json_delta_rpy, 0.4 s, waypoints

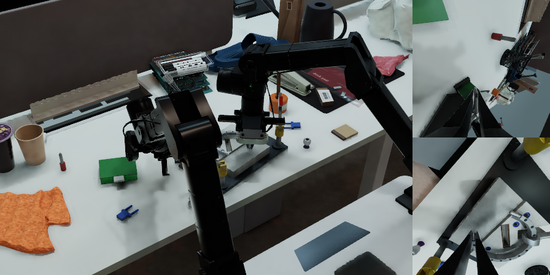R 358 -33 55, -8 7 -99, 63 77 0, 7. L 474 141 56, 49 -55 -68, 62 -33 71, 7. Camera -506 682 918, 67 -44 -60, -56 -83 0

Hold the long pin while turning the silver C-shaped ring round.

{"right": {"position": {"x": 3.1, "y": -2.7, "z": -2.1}, "rotation": {"roll": -0.1, "pitch": -0.1, "yaw": 4.5}, "grip": 0.00}, "left": {"position": {"x": -0.1, "y": 1.6, "z": -1.1}, "rotation": {"roll": 0.4, "pitch": 0.2, "yaw": 0.0}, "grip": 0.00}}
